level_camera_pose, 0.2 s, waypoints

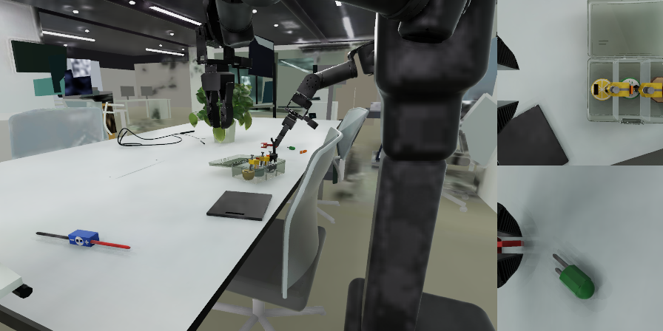R 140 272 1355, -48 87 12, -24 0 -97, 17. L -82 104 797, 2 100 2, 73 -1 -68, 32. Camera 297, 0 28 96, 100 1 0
R535568589452587512476500403017 L480526449502600502573499432032

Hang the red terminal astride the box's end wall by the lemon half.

R535569589452587511476500403000
